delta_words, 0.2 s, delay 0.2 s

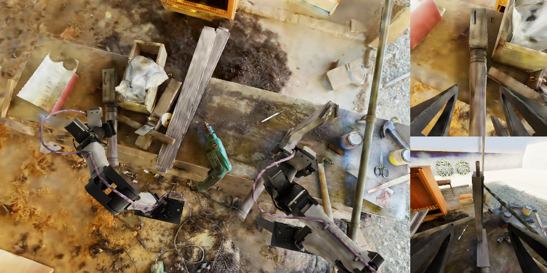R 319 791 150, 58 20 79, 80 0 -59, 89. L -446 1016 300, -7 75 66, 99 -1 12, 68. Camera 1138, 0 97 23, 100 0 0

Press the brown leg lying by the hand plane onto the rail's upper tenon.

R right 0 open 1 L left 3 down 50 away 4 cw 1 open 1
